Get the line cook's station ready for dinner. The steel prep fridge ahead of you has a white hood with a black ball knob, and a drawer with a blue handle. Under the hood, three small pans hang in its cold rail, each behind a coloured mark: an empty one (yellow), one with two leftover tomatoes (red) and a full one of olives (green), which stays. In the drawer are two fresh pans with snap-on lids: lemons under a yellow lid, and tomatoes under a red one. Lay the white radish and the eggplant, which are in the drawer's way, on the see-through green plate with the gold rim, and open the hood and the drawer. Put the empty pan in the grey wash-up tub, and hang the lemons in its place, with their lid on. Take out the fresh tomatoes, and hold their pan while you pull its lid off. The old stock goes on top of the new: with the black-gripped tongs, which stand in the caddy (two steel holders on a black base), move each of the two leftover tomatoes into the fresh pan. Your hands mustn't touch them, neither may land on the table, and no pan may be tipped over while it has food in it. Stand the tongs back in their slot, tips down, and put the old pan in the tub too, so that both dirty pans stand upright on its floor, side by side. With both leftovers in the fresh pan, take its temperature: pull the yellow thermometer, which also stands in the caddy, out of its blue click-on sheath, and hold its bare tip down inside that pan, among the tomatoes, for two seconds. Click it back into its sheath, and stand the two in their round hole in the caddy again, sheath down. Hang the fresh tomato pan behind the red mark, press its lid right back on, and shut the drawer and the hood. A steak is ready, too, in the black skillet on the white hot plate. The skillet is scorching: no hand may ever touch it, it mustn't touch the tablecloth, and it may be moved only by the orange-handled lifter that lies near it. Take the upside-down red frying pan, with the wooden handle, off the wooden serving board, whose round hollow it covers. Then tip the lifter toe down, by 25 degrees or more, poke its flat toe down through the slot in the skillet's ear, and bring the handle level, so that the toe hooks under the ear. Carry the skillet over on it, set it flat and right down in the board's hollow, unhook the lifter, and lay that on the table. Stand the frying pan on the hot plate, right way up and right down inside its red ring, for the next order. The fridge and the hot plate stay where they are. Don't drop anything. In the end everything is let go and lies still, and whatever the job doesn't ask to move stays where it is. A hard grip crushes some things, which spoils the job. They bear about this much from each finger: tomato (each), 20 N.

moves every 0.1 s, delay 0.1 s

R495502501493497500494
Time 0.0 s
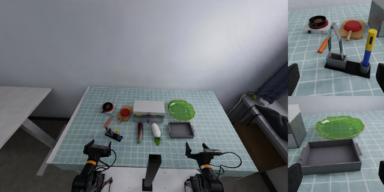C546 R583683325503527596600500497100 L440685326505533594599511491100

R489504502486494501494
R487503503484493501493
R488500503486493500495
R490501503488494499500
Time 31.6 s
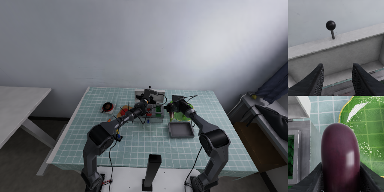C546 R558684393502586551600500496040 L513660400521542588594515471036

R521504530 L500519473491498500500
R526507535503500500500 L501523468489498500500
R520504527 L501518476491498500500
R518506527502500500500 L501520477491498501500
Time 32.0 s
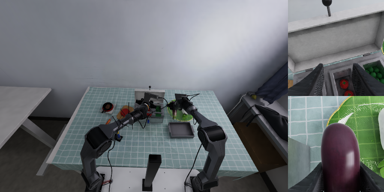C546 R566688400503586550600499495040 L513665392519550584595512472036

R518510529502499500500 L501524477490498501500
R521515533501499499500 L501529473489498501500
R517510526 L501522479491499501500
R516511526 L501523481492498501500
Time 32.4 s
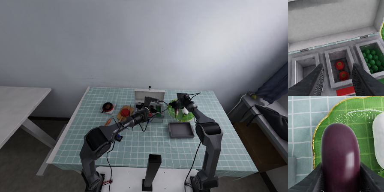C546 R572695407504587549600498495040 L513672385516559579596510474036

R517514528502498500500 L502526481491498500500
R520518532502497499500 L502532478489498500500
R515512525503498500500 L502526483491498500500
R509506516503499500500 L502532482490498501500
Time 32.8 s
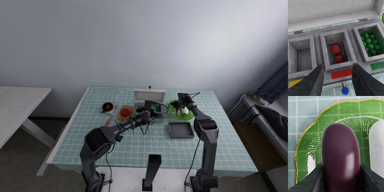C546 R578702414504588547600497497040 L513679379515566574597507475036

R503500510504499501500 L503539480489497501500
R501497509504499501500 L503541480488497502500
R501504508504499501500 L503542479488497501500
R502511507503500501500 L502538481489498501500
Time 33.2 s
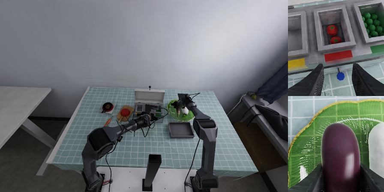C546 R578704415503587548600497498040 L514688374512573567597504478036

R503514506 L502534482490498501500
R503513504 L503530484491498501500
R503508504 L503523487493499501500
R502507504 L501519493496500501500
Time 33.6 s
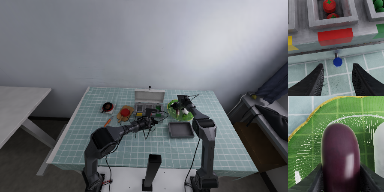C546 R578709415503587548600497499040 L515695370511579561598502480036

R502507505 L499517498497500501500
R501507504 L499516501
R501507504 L500515503
R501504504 L501512502
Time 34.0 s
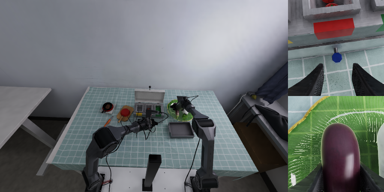C546 R578712415503587549600498499040 L514699370509580559598503480036

R501504504 L501508501
R501505504 L501506501
R501503504 L501505500
R502502503 L501505500
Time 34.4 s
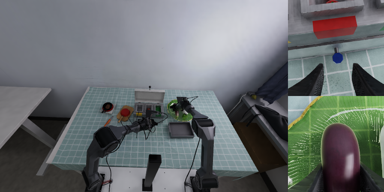C546 R578714416502587549600498498040 L514700370509580559598503480036

R502502503 L501505500
R502501503 L501504500
R502500502 L500503500
R502500502 L500502500
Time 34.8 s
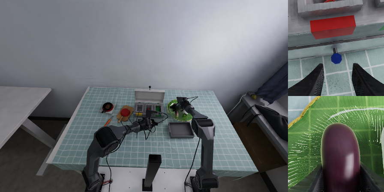C546 R578714416502587549600498498040 L515701370510580559598503479036

R502500502 L500501500
R502500502 L500501499
hold
hold
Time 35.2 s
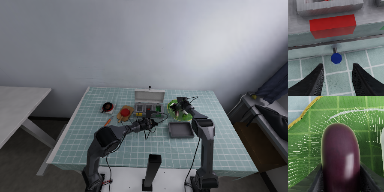C546 R578714416502587550600498498040 L515701370510581558598503480036

hold
hold
R500500500500500500516
R500500500500500500516
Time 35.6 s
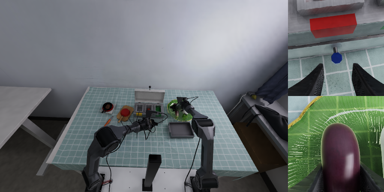C546 R578715416502587550600498498045 L515701370510581558598503480036

R500500500500500500510
hold
hold
hold
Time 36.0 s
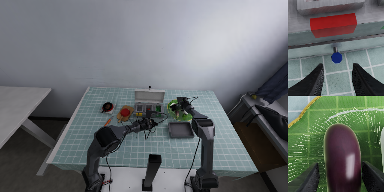C546 R578715416502587550600498498055 L515701370510581558598503480036

R500488493 L500509507
R500478487 L501516512
R500473485 L501519514501500501500
R500470487 L502513512
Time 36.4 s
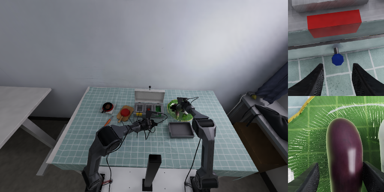C546 R578712413502587550600498498055 L514706372509581558598504480036

R499474489 L503506509
R499479489 L504501507
R499483490 L504500506
R499485491 L503500506
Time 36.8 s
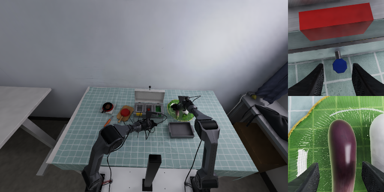C546 R578705411503586550600498498055 L515709374509581558598504480036

R499486492 L503500506
R499486493 L502499505
R498487494 L502499505
R498490495 L503500505
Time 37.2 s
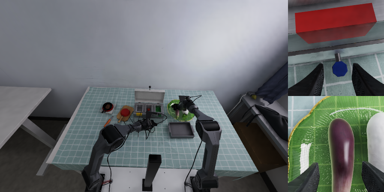C546 R578703409503586550600498498055 L515710374509581558598504480036

R498492496 L503501506
R498494497 L503500505
R498494497 L502498504
R498494497 L502497504
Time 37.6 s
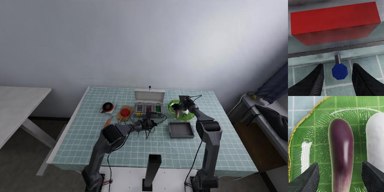C546 R578702409503586550600498498055 L515711375509581558598504480036

R498493498 L502497503
R498494498 L502497503501500500494
R498496499 L503497503501500499494
R498498500 L502498502501500500487
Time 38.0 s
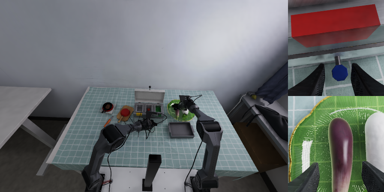C546 R578701408503587550600498498055 L515710375509580559598504480031

L501499501500500500487
L500500501500500500487
L500500500500500500489
L500500500500500500490
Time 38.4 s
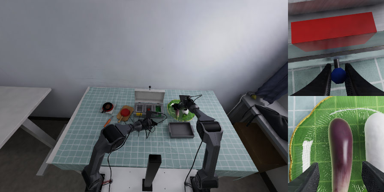C546 R578701408503587550600498498055 L515710376509580559598504480017

L500500500500500500494
L500500500500500500494
L500500500500500500494
hold
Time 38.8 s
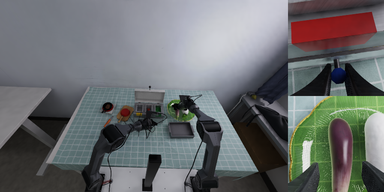C546 R578701408503587550600498498055 L515710376509580559598504480017

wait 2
R490489498502500500515 L500501490
R480478495503500500515 L501501480
R473470492504500500507 L500502472
R480477493 L500502475
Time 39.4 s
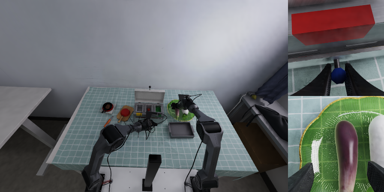C546 R572695408502585553600499498070 L515710373509580560598504480017

R481478493503500499500 L500502474
R479478492503500499500 L500502472499500501490
R475473492504500499500 L500502468
R480479494503500499500 L500502474
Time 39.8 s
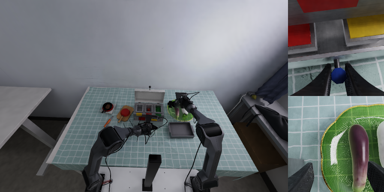C546 R564687405502583555600499498070 L515710366509580560598503480017

R477481494504501499500 L500502473
R472482493504501499500 L500502470
R467480493505501500500 L500502466
R475484495505500500500 L501502473
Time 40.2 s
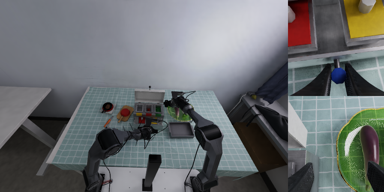C546 R554682403503581558600498498070 L515710358509580560598503481017

R474489495505500500500 L501502476
R470494494505501499500 L501502477499501500490
R464497492505501499500 L501502474
R472499494504501499500 L501502479
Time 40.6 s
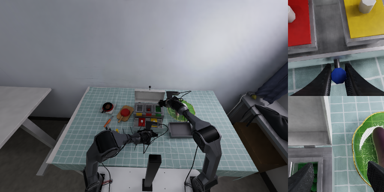C546 R543679401503578562600498498070 L514710352509580560598504481017

R472501494504501499500 L500502482
R470503494503501499500 L500502483
R464505492504501499500 L500502482
R471505495503500499500 L500502485
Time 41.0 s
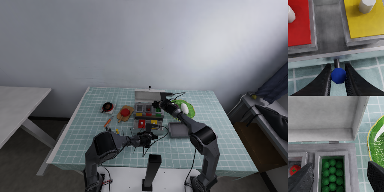C546 R532678398503575566600498498070 L514710349509580559598504481017

R471505495503501499500 L501502487
R469505495503501498500 L501502488
R465505493504502498500 L500502488
R472505495503501498500 L500502489
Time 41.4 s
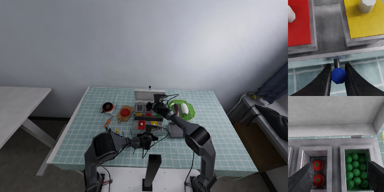C546 R521679396503573569600498497070 L514710347509580559598503481017

R472505495504501499500 L501502491
R469505495504501499500 L501502492
R464505493504501499500 L500502493
R472505495503500498500 L501502493
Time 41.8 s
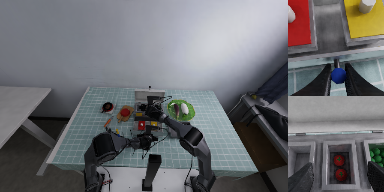C546 R509679393503570572600499497070 L514710346509580559598503481017

R474505495503501498500 L501502494
R476504496503501498500 L501502496
R477504497504501498500 L501502497
R480504497503501498500 L501501498
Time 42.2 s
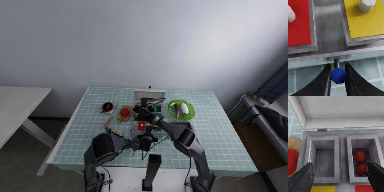C546 R500680391503567574600499497070 L514710345509580559598504481017

R484504498503501498500 L500501498
R488504499502501498500
R492504500
R497506504
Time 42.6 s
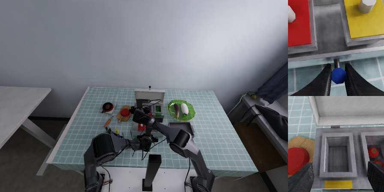C546 R494680390503566575600499498070 L514710345509580559598504481017

R500507507
R502509510
R503509511
R505508511
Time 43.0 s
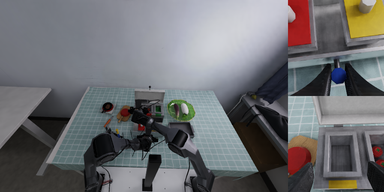C546 R493681390503566575600499497070 L514710345509580559598503481017

R505506510
R504504508
R503504507
R502504507
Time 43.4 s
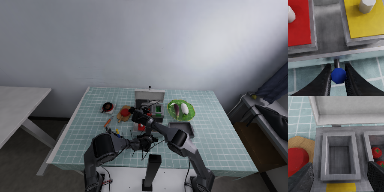C546 R494682391504566575600498497070 L514710345509580559598503481017

R502504507
R502503506
R501501503
hold
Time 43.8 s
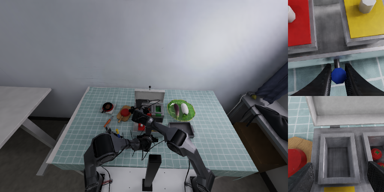C546 R495683393505566575600497496070 L514710345509580559598503481017

hold
hold
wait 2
L501501500499500501520
L501501500499500501520
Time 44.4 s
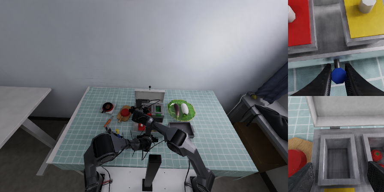C546 R495683393505566575600497496070 L514710344509580559598504479023

L500500501500499500513
L496497505501497500500
L495496506502496500500
L496496506502497500500
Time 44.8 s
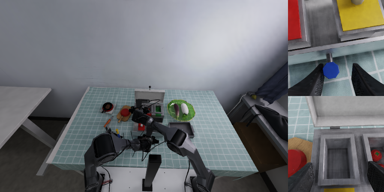C546 R495683393505566575600497496070 L516711343511581557597503477036

R499501504 L494485498501497501500
R499503506 L494477491
R499503508501500500500 L496472486
R500504507 L499474485
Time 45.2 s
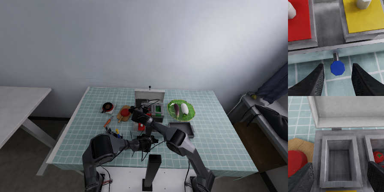C546 R494684394504565576600497497070 L514707341508581558598504480036

R500502505 L500483490
R501504507 L501490495
R502506510 L501494498
R502507511 L502495498
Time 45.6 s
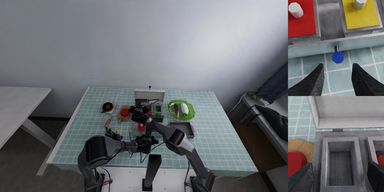C546 R493685396504565576600497497070 L513704339508581558598505480036

R502507510 L503495499
R502504507 L502495499
R501504506 L502496499
R501504506 L502497499
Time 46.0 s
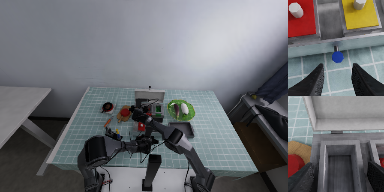C546 R494687399505565576600497497070 L513703339509581558598504480036

R501504506 L501498500
R501504506
R501503505
R501502503
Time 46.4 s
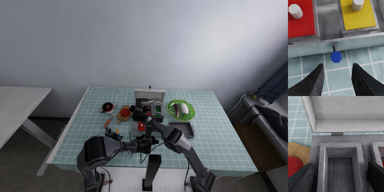C546 R494688400505564576600496497070 L514702339509581558598504480036

R501501501
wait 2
R501500501500500501494
R501500501500500501494
R501500500500501501487
